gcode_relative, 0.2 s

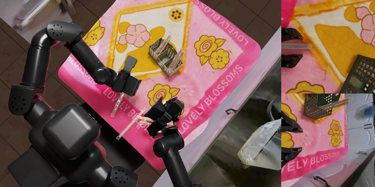R 451 -202 156, 79 -1 -62, -3 -100 -3, 36. L 369 69 69, 24 7 -97, 29 -96 0, 36. Camera 196 -193 1473, 12 12 -99, 68 -74 0

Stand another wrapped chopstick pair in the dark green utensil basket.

T1 G91 G1 X-11.8 Y-13.9 Z-9.8 A-0.5 B4.4 C-7.6 S36.0
T2 G91 G1 X-1.3 Y0.5 Z-5.8 A-0.4 B2.0 C0.7 S36.4
